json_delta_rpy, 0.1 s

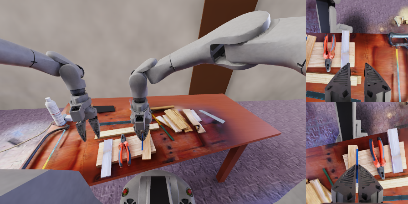R 192 88 78, 1 1 -100, -5 100 1, 6. L 177 355 100, -17 -5 -98, -27 96 0, 56. Base. Camera -240 26 562, 86 1 -51, 0 -100 -1

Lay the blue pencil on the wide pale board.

{"right": {"position": {"x": 0.5, "y": 8.6, "z": -4.2}, "rotation": {"roll": 0.0, "pitch": -0.1, "yaw": 2.1}, "grip": 0.00}, "left": {"grip": 0.48}}
